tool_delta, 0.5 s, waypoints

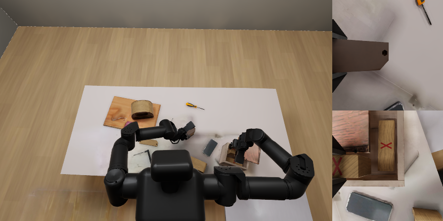R 452 1197 233, 1 100 -1, -94 1 33, 33. L 137 1291 365, 42 87 27, 55 0 -84, 44. Camera 1375, -2 92 40, 100 2 0

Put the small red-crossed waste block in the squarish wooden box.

R501500517500500500486 L499502503500500500486
